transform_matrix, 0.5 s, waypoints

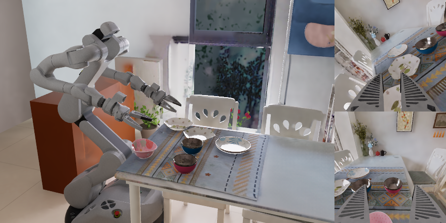R 344 -256 223, 94 1 -35, 1 -100 0, 119. L 365 199 164, 92 -14 -37, -32 -82 -47, 47. Camera 965 -1676 856, -31 89 -34, 94 33 0
right matrix: 0.349 0.012 0.937 0.344 0.007 -1.000 0.010 -0.256 0.937 0.003 -0.349 0.223; gripper: 0.119
left matrix: 0.239 -0.317 0.918 0.365 -0.553 -0.821 -0.140 0.199 0.798 -0.474 -0.371 0.164; gripper: 0.047

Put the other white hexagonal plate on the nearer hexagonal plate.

left matrix: -0.027 -0.523 0.852 0.380 -0.911 -0.338 -0.236 0.152 0.412 -0.783 -0.467 0.116; gripper: 0.024
